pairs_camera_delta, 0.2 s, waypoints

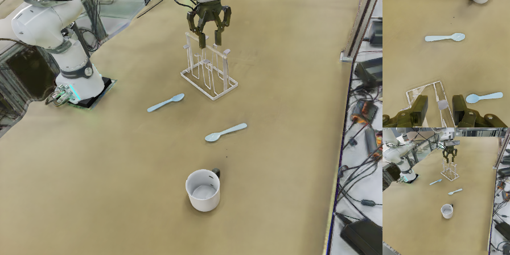R 64 -279 909, 8 82 57, -95 25 -21, 37. Camera 750, -12 -65 -75

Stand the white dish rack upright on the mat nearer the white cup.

position x=-18 y=-37 z=+23 rotation rx=+2.5 ry=-2.0 rz=-2.4 grip=+1
